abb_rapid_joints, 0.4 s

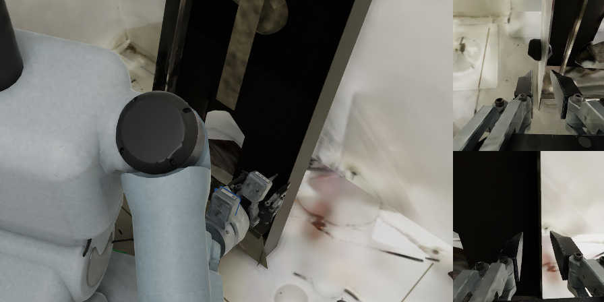R joints -127 71 25 125 18 12 35, 236 -340 290, 83 -37 -41, -40 -92 3, 31. L joints 73 -62 12 -117 -37 42 -32, 353 11 210, 59 -31 -74, -42 -91 4, 20. Camera -420 -401 1423, 52 14 -84, 26 -97 0
T_ROB_R: MoveAbsJ [-127.0,71.1,24.6,124.7,18.3,12.4,34.9], vmax, fine, tool0;
T_ROB_R: g_MoveTo 31.5;
T_ROB_L: MoveAbsJ [73.1,-62.2,12.1,-117.0,-37.1,42.4,-31.8], vmax, fine, tool0;
T_ROB_L: g_MoveTo 20.0;

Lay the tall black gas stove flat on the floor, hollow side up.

T_ROB_R: MoveAbsJ [-126.9,71.3,24.8,124.6,18.9,13.0,35.7], vmax, fine, tool0;
T_ROB_R: g_MoveTo 29.7;
T_ROB_L: MoveAbsJ [68.6,-61.4,17.2,-115.6,-41.5,41.0,-36.9], vmax, fine, tool0;
T_ROB_L: g_MoveTo 18.6;
